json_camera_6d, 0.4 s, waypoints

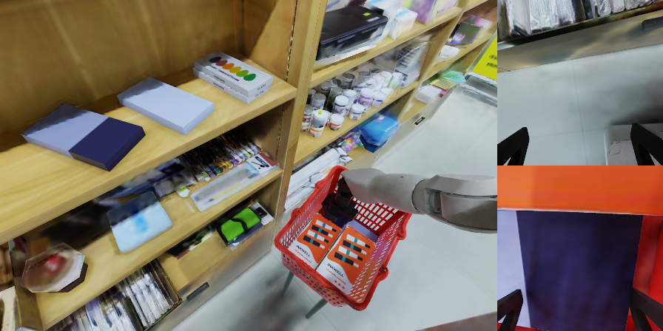R 383 220 1071, 0 75 66, -76 -43 49, 90. L -293 619 681, -33 28 90, 86 -30 41, 83. Base. Head -34 50. Camera 373, 0 -64 -77
{"right": {"position": [0.383, 0.220, 1.071], "rotation": [-0.653, 0.498, -0.571, -0.757, -0.428, 0.494], "gripper": 0.090}, "left": {"position": [-0.293, 0.619, 0.681], "rotation": [-0.383, -0.913, 0.139, 0.863, -0.300, 0.407], "gripper": 0.083}, "base": [0.000, 0.000, 0.000], "head": [-0.592, 0.876]}

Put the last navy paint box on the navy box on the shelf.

{"right": {"position": [0.390, 0.189, 1.025], "rotation": [-0.653, 0.498, -0.571, -0.757, -0.428, 0.494], "gripper": 0.090}, "left": {"position": [-0.293, 0.618, 0.681], "rotation": [-0.384, -0.914, 0.130, 0.863, -0.305, 0.403], "gripper": 0.083}, "base": [0.000, 0.000, 0.000], "head": [-0.592, 0.878]}
